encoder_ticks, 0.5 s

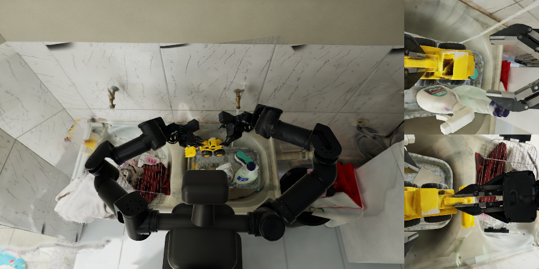R joints 64 -130 -63 -110 -70 28 42, 434 -80 252, -4 61 -79, 100 4 -2, 72. L joints -62 46 -59 -119 49 58 -37, 425 23 209, 8 -70 -71, -99 -10 -1, 13. Camera -147 -4 1326, 49 1 -87, 2 -100 0
2780,566,1335,798,1255,2371,2529,72,1343,2575,1374,694,2609,2710,1630,13

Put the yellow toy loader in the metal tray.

2780,566,1335,798,1255,2371,2529,72,1341,2568,1370,699,2606,2709,1628,0
